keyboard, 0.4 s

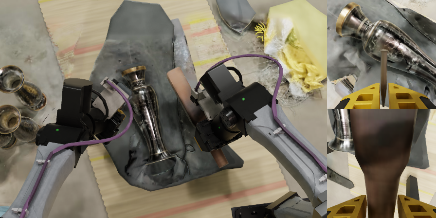R 107 941 162, -24 96 -12, 85 27 45, 28. L -112 962 230, 42 81 41, 74 -5 -67, 4. Camera 1357, 0 97 24, 100 0 0

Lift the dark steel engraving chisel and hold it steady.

R> a14 r1 x28 L> d11 f1 w8 i1 e2 x4
